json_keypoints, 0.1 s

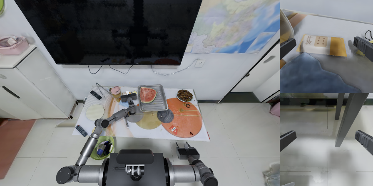R 251 -406 -89, 78 -1 -63, 0 -100 1, 92. L 744 121 38, 82 22 -53, 26 -97 1, 92. Camera -46 -18 1027, 63 0 -78, 0 -100 0
{"right": {"points": [157.5, -404.6, -13.8, 250.8, -349.6, -89.9, 250.6, -461.6, -88.6]}, "left": {"points": [645.4, 95.4, 101.8, 758.2, 67.4, 38.4, 729.3, 175.5, 37.8]}}

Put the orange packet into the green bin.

{"right": {"points": [157.4, -404.7, -13.9, 250.7, -349.7, -90.1, 250.6, -461.7, -88.8]}, "left": {"points": [644.3, 99.4, 96.6, 758.3, 68.3, 36.7, 732.6, 177.3, 35.9]}}
